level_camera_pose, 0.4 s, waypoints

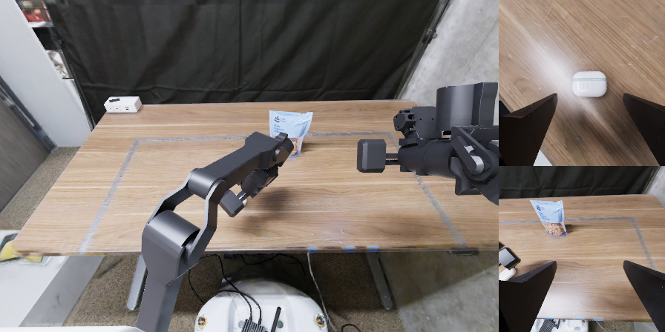R 291 359 373, -2 65 76, 100 1 2, 85. L -29 563 414, -33 91 25, 66 3 75, 81. Camera 631, -1 73 69, 100 1 0
R573590343498565576600501502085 L493641353467591525566503575081

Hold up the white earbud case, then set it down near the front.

L492642354467591525566503575082
